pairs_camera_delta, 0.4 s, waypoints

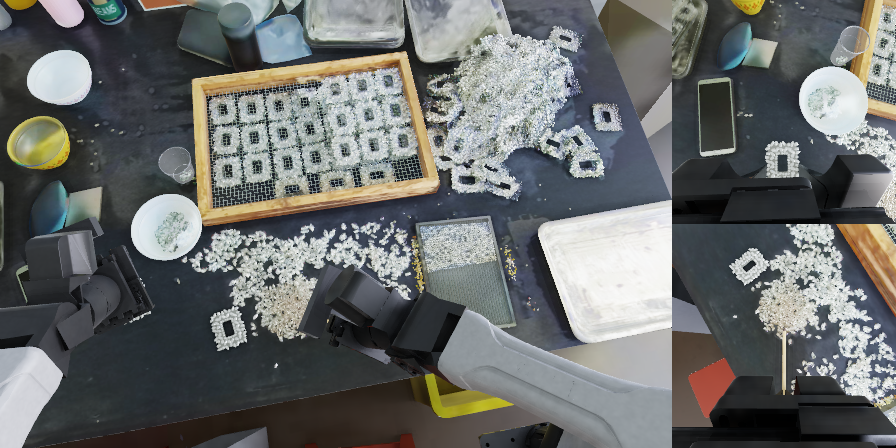R 55 179 703, -35 20 91, 36 -87 33, 2. L -320 130 691, -19 -8 98, 90 -40 15, 46. Camera 763, -1 -34 -94

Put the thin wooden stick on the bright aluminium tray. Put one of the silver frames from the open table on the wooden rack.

R: position x=-1 y=-10 z=-16 rotation rx=+1.0 ry=-1.3 rz=+0.3 grip=-2 | L: position x=-2 y=-7 z=-11 rotation rx=+1.5 ry=-0.3 rz=+0.1 grip=-45
